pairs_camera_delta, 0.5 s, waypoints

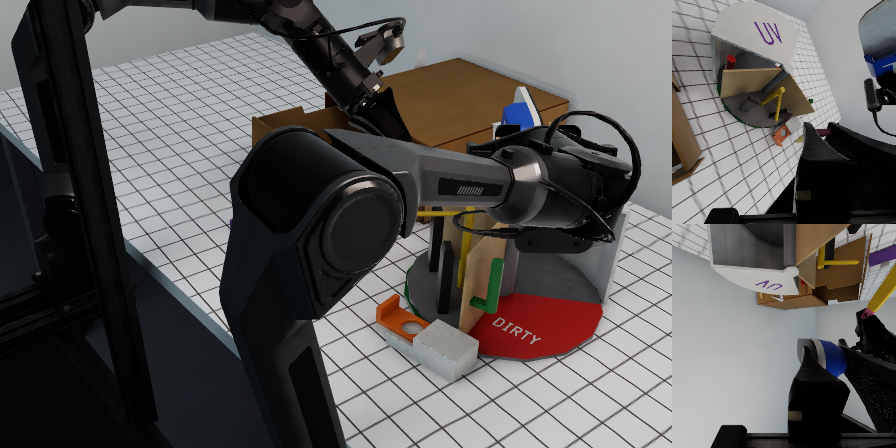R 205 -89 768, 2 -30 95, -100 -2 2, 34. L 78 -107 885, 65 76 7, 15 -4 -99, 19. Camera 626, 0 -85 -53

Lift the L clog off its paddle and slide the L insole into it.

R: grip=-34 | L: position x=+66 y=-72 z=+5 rotation rx=-37.3 ry=+2.2 rz=-6.3 grip=-19
